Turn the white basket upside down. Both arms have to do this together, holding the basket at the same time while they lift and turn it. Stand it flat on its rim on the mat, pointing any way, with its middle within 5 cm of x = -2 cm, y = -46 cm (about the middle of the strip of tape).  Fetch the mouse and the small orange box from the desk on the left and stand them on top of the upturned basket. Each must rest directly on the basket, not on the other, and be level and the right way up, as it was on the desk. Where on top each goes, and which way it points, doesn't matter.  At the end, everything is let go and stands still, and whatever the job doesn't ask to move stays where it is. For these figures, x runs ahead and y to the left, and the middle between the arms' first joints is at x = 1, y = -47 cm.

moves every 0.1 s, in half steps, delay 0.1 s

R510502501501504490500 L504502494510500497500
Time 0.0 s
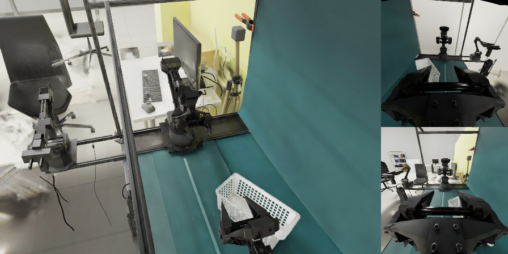C540 R533675370472495596596500528072 L514680447529503404405495471072

R520504503501508480500 L509504488520500495500
R536508504498514464500 L515500481534500492500
R546508502496516456500 L521498477547500490500
R550506503495518452500 L525504473555502491500
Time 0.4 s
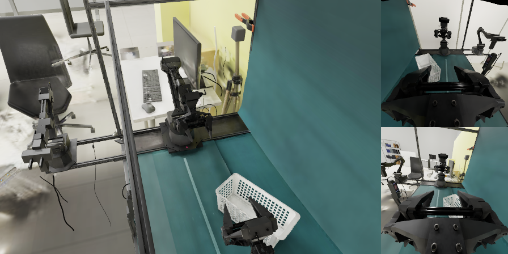C540 R539680371478503598596483522072 L516684445529522407404504471072

R552502505495516450500 L525506473558504493500
R548502505493514446500 L523508475558508493500
R546502504491512443500 L521506477557510491500
R542500504491508441500 L519504479555512487500
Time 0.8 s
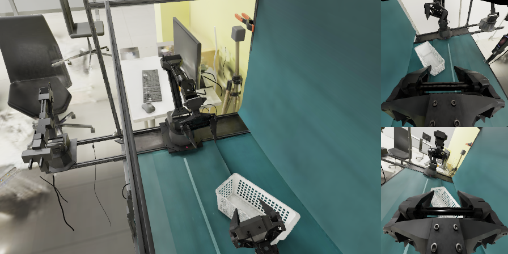C540 R547685372490515598586452516072 L520688440527554420404519480072

R540500504491504439500 L517502481553516483500
R538502506489502439478 L515502481551518481478
R538504506485502441478 L513502481551520481478
R536506506483500445487 L513504481551520483488
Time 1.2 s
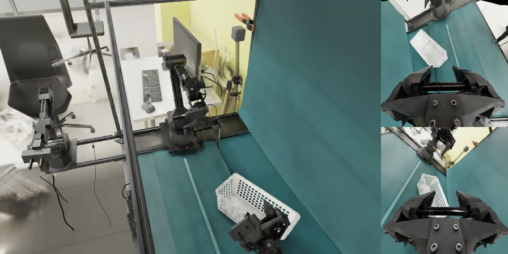C540 R555689372500526597562424520052 L523692438527576441405532498051

R536508506483500443500 L513504481553518483500
R536508506483498445500 L513504481553518483500
R536508506481498443500 L511506481553518483500
R538506506479496445500 L513504483551516485500
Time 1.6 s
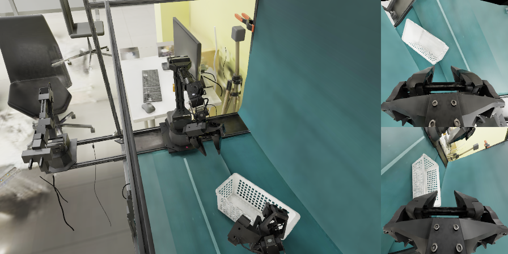C540 R561693372508536593535411531050 L525696435529589465409537519051

R536508506477494443500 L513504485553514485500
R538510506475494447500 L513504485553512485500
R536510506475494447500 L513502483553510485500
R538512506473494446500 L511504485553508487500
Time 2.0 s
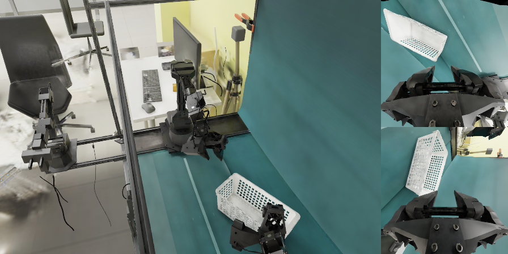C540 R568699372520547586498413549050 L528701433536593499415533541051

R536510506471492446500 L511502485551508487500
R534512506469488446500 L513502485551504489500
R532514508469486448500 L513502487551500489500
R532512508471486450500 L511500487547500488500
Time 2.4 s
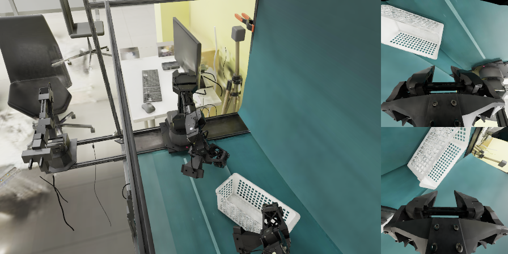C540 R575703371531555577471428563050 L530705430541587526418523553051

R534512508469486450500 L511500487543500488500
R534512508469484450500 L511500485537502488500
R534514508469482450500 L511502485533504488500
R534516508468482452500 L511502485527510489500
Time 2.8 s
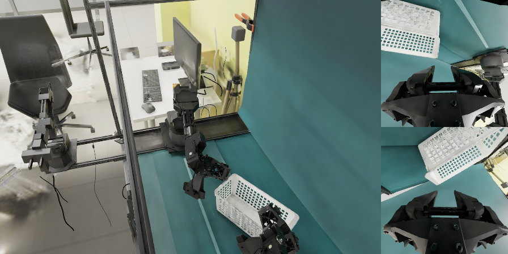C540 R581709372542561567443460572050 L533711427547572551420510559051

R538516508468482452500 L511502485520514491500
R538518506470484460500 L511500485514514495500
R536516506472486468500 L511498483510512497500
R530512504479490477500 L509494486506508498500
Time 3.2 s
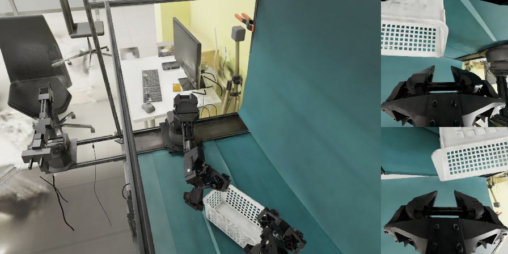C540 R587715372550563559429490570050 L536716425553563557425503566051

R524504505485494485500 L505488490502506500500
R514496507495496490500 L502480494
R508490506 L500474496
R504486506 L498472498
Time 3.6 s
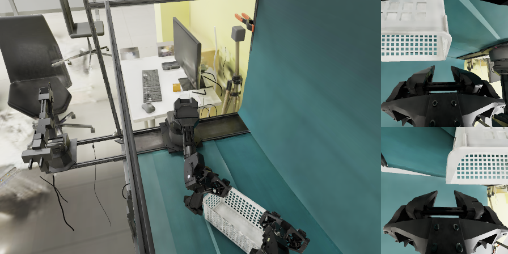C540 R590717372552565556427500568050 L536718423554562557427500568051

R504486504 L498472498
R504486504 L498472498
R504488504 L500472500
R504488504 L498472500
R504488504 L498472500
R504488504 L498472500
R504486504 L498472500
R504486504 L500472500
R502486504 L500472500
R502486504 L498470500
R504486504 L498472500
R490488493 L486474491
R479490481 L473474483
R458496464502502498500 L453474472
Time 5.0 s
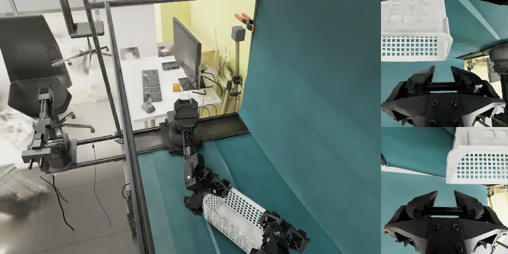C540 R589716372552564556427499568050 L536718423554562558427500568051

R444502453 L438476463
R444514453 L438486463494504500500
R452522457500502498500 L446494467494504500500
R479534477 L471504484
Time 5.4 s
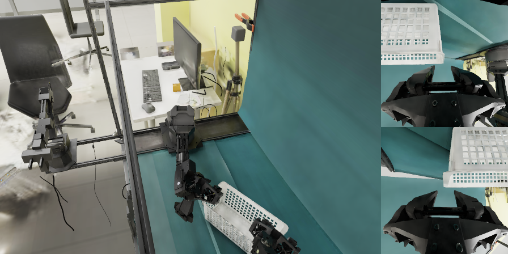C540 R579719363552565555428498570050 L526721416555562557428500570051

R500538496 L492512498494500498500
R514536507 L508510504494500498500
R516532509 L512508509
R514522509 L512500509
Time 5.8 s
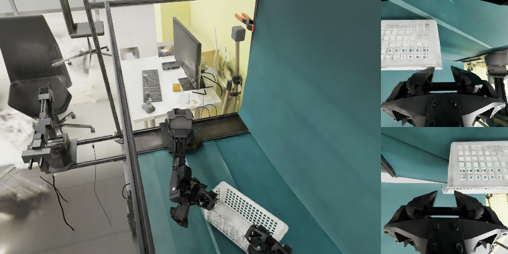C540 R579725364553565555429499570050 L525726415556562555429501571051

R512514505 L512494509
R508506500 L508486506
R506502500 L506484506
R506500498 L506482506
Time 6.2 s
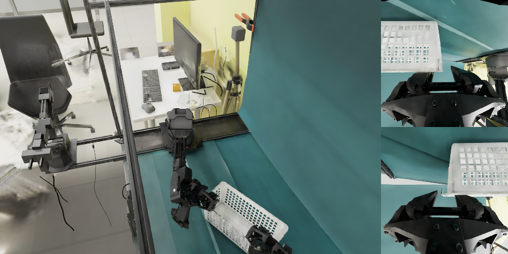C540 R580728365553565555428499570050 L526728415557561555429502571050

R504498498 L506484506
R504498496 L506484506
R504496498 L506484506
R502496498 L506484506
R504496498 L506484506
R504498496 L506484506
R504496498 L506482506
R504496498 L506482506
R504496498 L506484506
R502498498 L506484506
R504498498500500496460 L506482506496498502460
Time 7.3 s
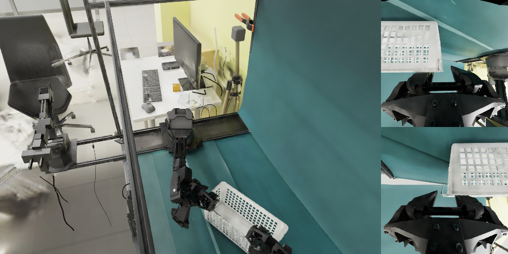C540 R580728365553565555428499570050 L526728415557561555429502571050

R504496498500500496460 L506484506498498502460
R504496496500500498463 L502482506498498502464
R504496498502500498482 L500478504498498502483
R504498498500500498483 L496478504
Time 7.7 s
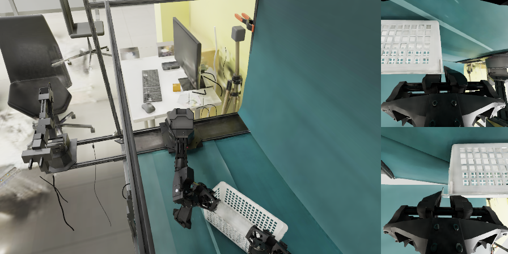C540 R580728365553565555429499570018 L527729416555562556428502569004

R502498496500500496483 L496476502
R502496498 L496478502
R504498498 L496476502
R504496498 L496476502
R502496498 L494478502
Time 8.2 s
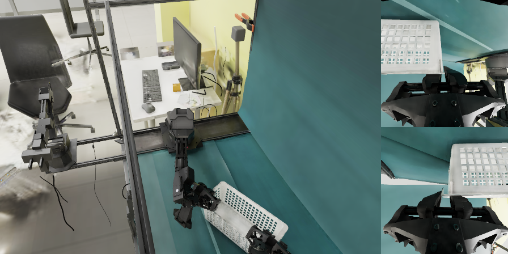C540 R580728365553564555429499570018 L527729416555562556428502569004

R502498498 L496476500
R504496498 L494478502
R504498498 L496478502
R504498498 L496480502
R502496498 L498478500
R504496498 L496478502
R504496498 L498478502
R502496498 L496478502
R502496498 L496478502
R504496498 L496478502
R502478498 L496468502
R504458498 L496458502
R500432500492500506490 L494432504487502509497
R494416504485502515490 L490410507481504519496
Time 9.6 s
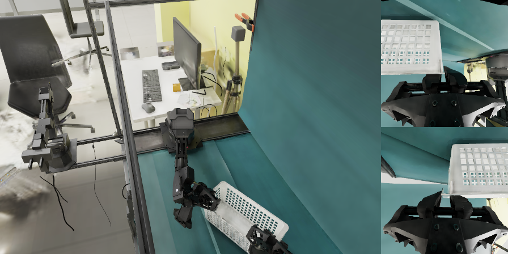C540 R580724364552567553428501570018 L527726416556563555428503570005

R486422505476506529490 L485410513468506534496
R478436505470510538490 L481422515458508542496
R472454505466512542490 L479440521453510548496
R466466506464512544490 L475452523453510550496
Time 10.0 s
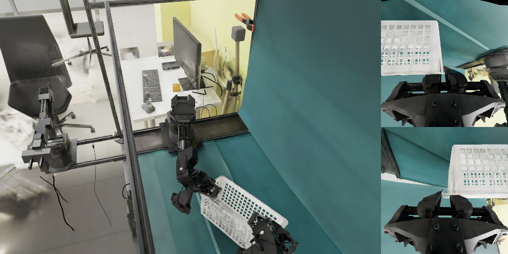C540 R576715364538585536431501572018 L525717417542582539430502572005

R460476508464512546490 L473464525453512550496
R458484506464514546490 L471472526455512548496
R452490507466514546490 L468478528455514548496
R448492507466514546490 L466482530455512550496
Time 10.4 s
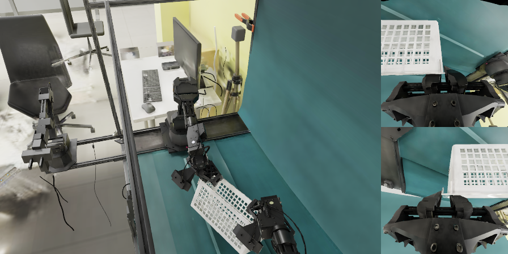C540 R567714364514598511437500578018 L521715422517597515436500577005

R444496507468514546490 L466486532457512550496
R441498509468514546490 L464488532459512550496
R439502509469514548490 L462492530461514552496
R440504507469514548490 L460494530461514552496
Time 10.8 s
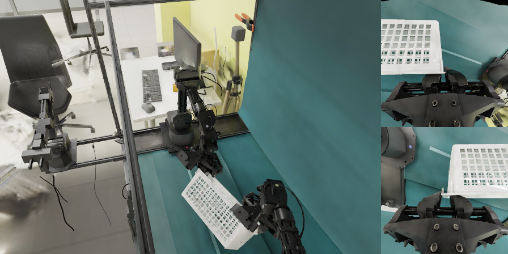C540 R556717365484598490445500584018 L516717427487599493444499583005

R438506507471514551490 L462496530461512554496
R436506507473514551490 L458498530463512554496
R438508507475514553490 L458500528467512556496
R438510507475512553490 L458500528469512556496
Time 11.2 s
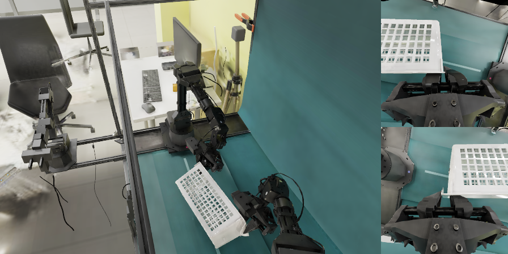C540 R544720367453585476455500589018 L511720433456587477452499588004

R437510509475512555490 L462502528471512559497
R440514507475512555490 L462508528473514559497
R442516503477512557490 L465512524473514561497
R442518501479512557490 L465514522473512563497
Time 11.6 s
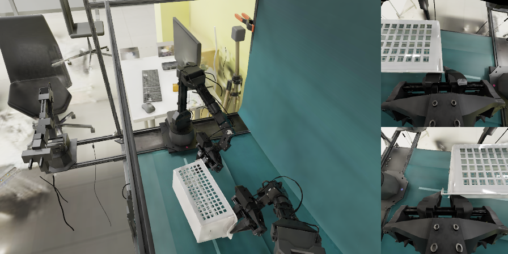C540 R533724370426561471463500593018 L506723438429564470460498592004

R446518501479512557490 L469514520475512563497
R452520501479512559490 L471514520475512563497
R458520500481510557490 L475516517477510561497
R464520500483508557490 L479516517479508559497
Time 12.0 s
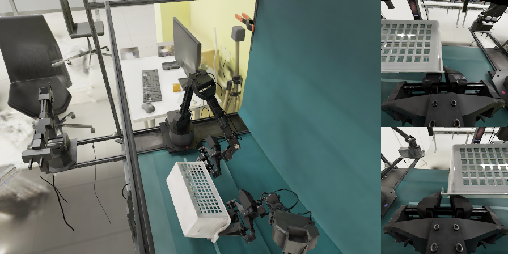C540 R524730371409528471470500595018 L502729442410531470467497594004

R468528498485506549490 L481524515481506553497
R472534499488506543490 L483534513483506547497
R482538497493502526490 L489538509486504529497
R490538491497498512490 L494538506491504514497
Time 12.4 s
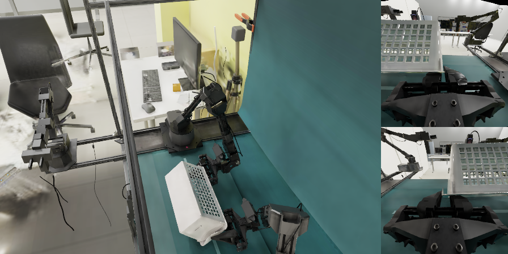C540 R520738372403502476476501597018 L500736444404503471470495595004

R496528492500496504490 L498526504494502506497
R496520492 L496518504494504504497
R497520490504494498490 L496512502
R495522488504494496490 L496510502
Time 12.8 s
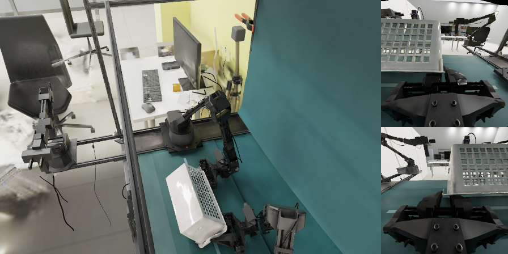C540 R520741373403497477477501597018 L500740444404499471471496596004

R493520488504494494516 L494508502498502496517
R493520488504492492516 L492508502498502496517
R491514487502492494513 L494502500498502498512
R494490496504496500500 L496492500
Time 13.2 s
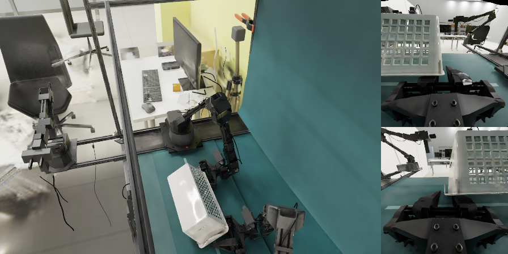C540 R520745371403500476476502597031 L500742444404501472472497596019

R494488498 L498492500
R494488496 L498492500
R494488496 L498492500
R498494496504496496500 L502496500498500496500
R502496500506496492500 L506500500500500492500
R512500503507496486500 L516506505503500486500
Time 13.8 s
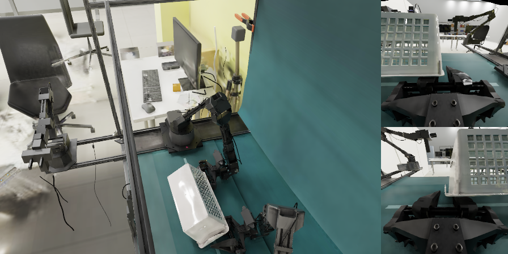C540 R520746371403502474474501597033 L500743445404502472472497596020

R524504507509498482500 L526508505503500480500
R539506514511500477500 L544510508505498474500
R555508519512500471500 L556510509506498470500
R569504526514502469500 L565508511506498466500
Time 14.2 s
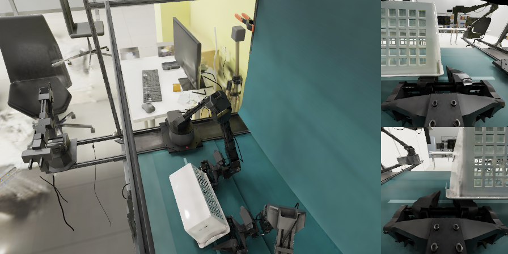C540 R522749371405512472472501596033 L503747446404513474473496596020

R575502526512502469500 L571506514506498466500
R581498526512502471500 L577500516504496468500
R500500500500500500500 L500500500500500500500
R500500500500500500500 L500500500500500500500
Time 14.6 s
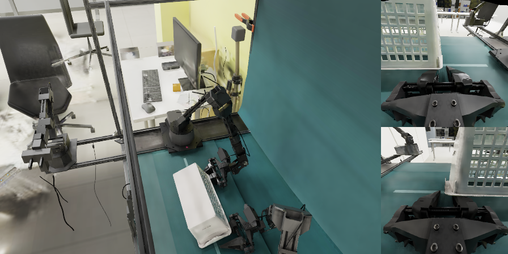C540 R531752374407525474473500596033 L514749449408529474472497596020

R490496495 L494498500
R490498491 L502498502
R490498491 L504496500
R490500491 L506496500
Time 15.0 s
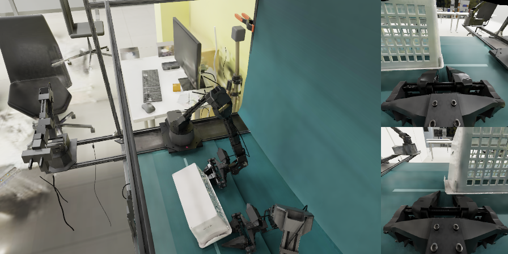C540 R531751375406523475474499597033 L512750449407529476474497597020

R490498491 L504496498
R500492494502496492500 L516492501500496494500
R510482497503496484500 L524488503503496488500
R530480504505496480500 L542484508503496484500
R548472509505498480500 L556480509501496482500
R563470517509498480500 L567484514499494484500
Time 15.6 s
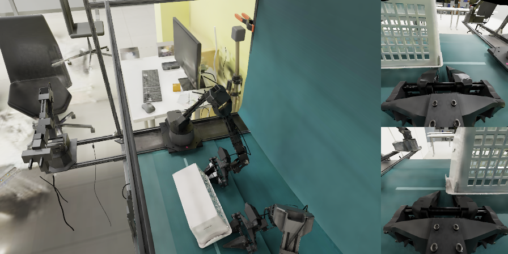C540 R534752374409531472472503596033 L516750451409535477474496596020

R573468526511500481500 L573484514499494484500
R569468528511500485500 L571484514501496486500
R563468525511498487500 L565482513501496488500
R547466519511498491500 L552480509499498490500
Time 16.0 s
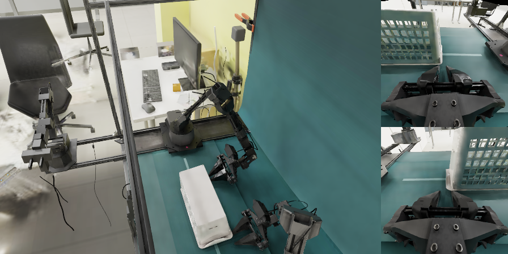C540 R544752377412540473472503596033 L526749453412541476472497596020

R535468516508498492500 L540482506498498492500
R519468511508498496500 L526484501
R509468511508498498500 L514486499
R506470508506498498500 L510486499
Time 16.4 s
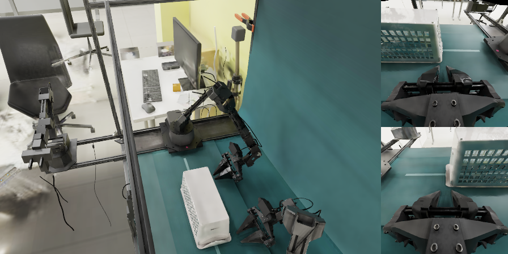C540 R549751378414543473472503596033 L531749454413544476472498596020

R504470508506498498500 L510486499
R504470506506500498500 L510486499
R504472508506500498500 L510486499
R504472508506500498500 L510486499
R504472506506500500500 L510486499
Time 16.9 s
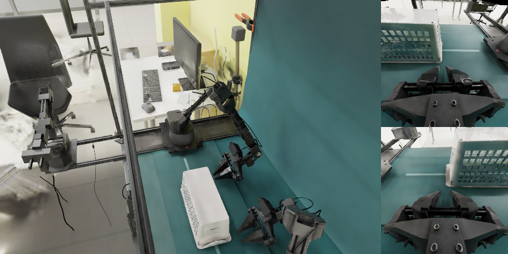C540 R550751378414543473472503596033 L531749454413544476472497596020

R504472506506500500500 L508488498
R502470508506500500500 L504492498
R502470508506500498500 L504492498
R500472506 L502492498
R502472508506500498500 L502494498
R502472508506500498500 L502494498
R502472508506500498500 L504494498
R502472506506498500500 L502494498
R502472506506498500500 L502494498
R502472508506500498500 L504494498
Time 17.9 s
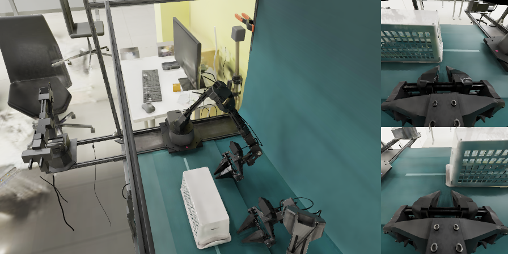C540 R550751378414543473472503596033 L532748454414544475472498596020

R502474506506500498500 L504494498
R502472506506500498500 L504494498
R502472506506500498500 L502494498
R502472508506500498500 L502494498
R502472506506498500500 L504496498
R502472506506498500500 L502496498
R502470508506500500500 L502496498
R502474506506500498500 L502496498
R502474506506500498500 L502494498
R508460506506500498500 L504468504
R514448505506498500500 L503440510498500494500
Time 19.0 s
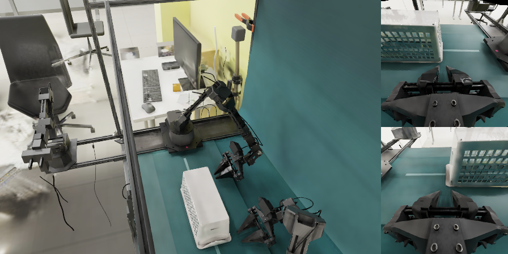C540 R550751379414543473472503596033 L532746454414544475471498596020

R522430503506500500500 L505398520497504478500
R528420503508500498500 L504372530498506464500
R532414504508500498500 L480362537499512452500
R532414502508500498500 L456364542499516444500
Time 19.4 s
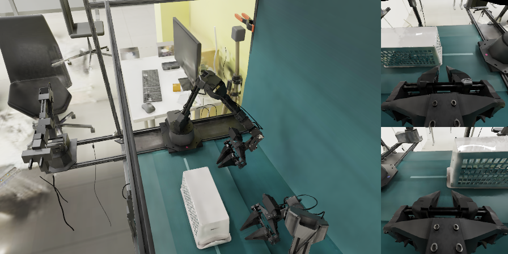C540 R553743378413542473472503596033 L534725458424561476474506596020

R524426501508498498500 L410398537499520442500
R518438503508498496500 L370428533501522442500
R510454503506498496500 L350462532503524442540
R506462504506500498500 L346480532505526442540
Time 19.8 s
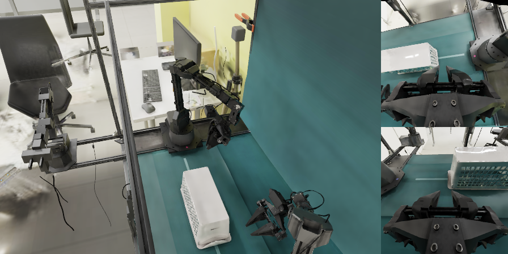C540 R557737378413542473472503596033 L514708465450585483489513598033

R502468504506500498500 L351494544507526444538
R502468504508500498500 L359500553509526444519
R504468504508500498500 L378508564511526448507
R504468504508500498500 L392510566511528452500
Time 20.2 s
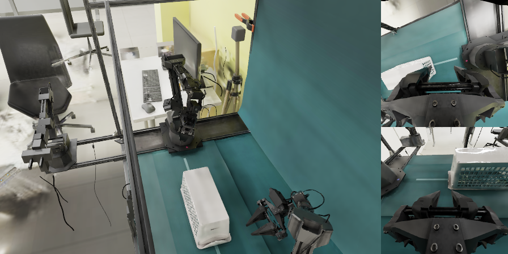C540 R557737378413542473472503596033 L488704474480598491506510599071

R502468504508500498500 L402514577510528460500
R502468504508500498500 L401518585512528465500
R500468504508498498500 L401520599509530476500
R502468504508500498500 L400520609505532486500
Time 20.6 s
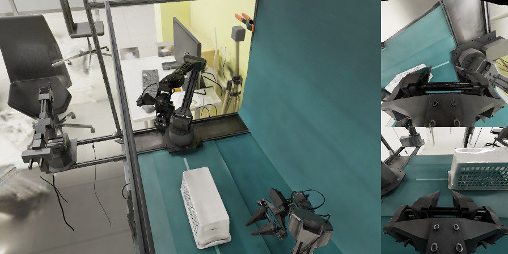C540 R557737378413542473472503596033 L472705487496600496519505598071

R502468504508500498500 L417522626502532492500
R500468504508498498500 L431524639502532494500
R502468504508498496500 L450526648502532494500
R502470504508500498500 L466528654500532492500
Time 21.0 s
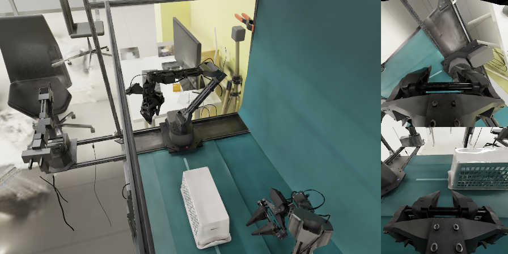C540 R557737378413542473472503596033 L457707514497600498536503593071

R502468504508500498500 L470532657498532494500
R502470504508500498500 L470540659498532494500
R500468504506498498500 L464548656498532496500
R500468504506498498500 L460550656498530496500
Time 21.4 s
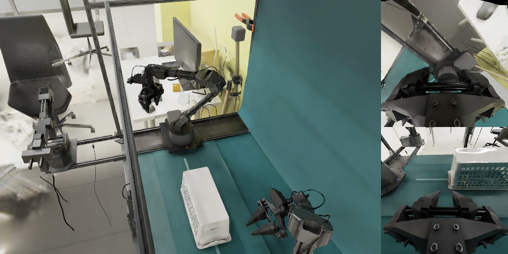C540 R557737378413542473472503596033 L454711538498600499551502586071

R502470504508500498500 L454552658498530498500
R502470504508500498500 L452554658496528500500
R502470504508500498500 L452558660498528500500
R502470504506500498500 L454560660498528500500
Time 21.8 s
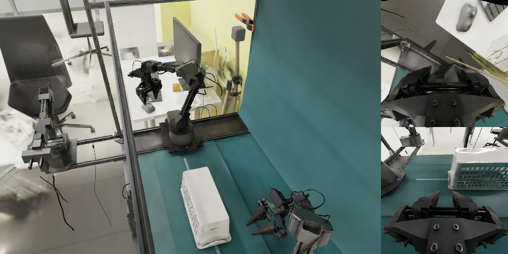C540 R557737378413542473472503596033 L446720568499600499566502575071

R502470504508500498500 L454560658498528502500
R502470504508500498500 L456560656498526502500
R502470504508500498500 L461554638498520502500
R500470504508498498500 L466548620500516502500
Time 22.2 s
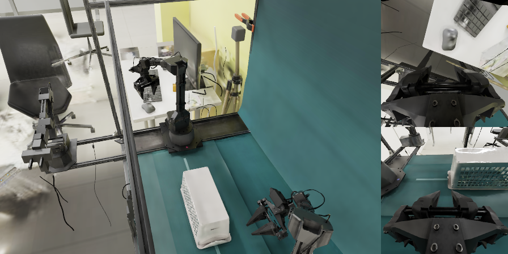C540 R557737378413542473472503596033 L440727591499600499576501566071

R502470504508500498500 L473540591498510502500
R500476502 L478532571
R500478502 L484520541
R500480502 L491514522
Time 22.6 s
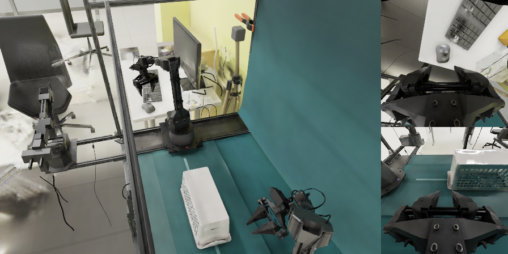C540 R557736378414543474472502596033 L437732605499600498579502562071

R500482502 L493512512
R500482500 L494512508
R500480502 L494512508
R500482502 L494510508
R500482500 L496512508
R500482500 L494510508
R500482500 L494510508
R500480502 L494512508
R500482500 L494512508
